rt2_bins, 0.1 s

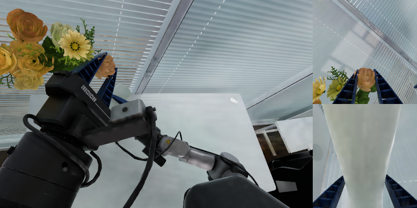R 492 88 174, 72 69 2, 4 -6 100, 73. L 367 156 577, 88 -47 -1, -31 -56 -76, 32. Camera 163 200 856, 39 -37 -84, -18 -93 32

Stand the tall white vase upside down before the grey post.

0 129 123 127 135 134 126 174 128 128 128 128 128 128 255
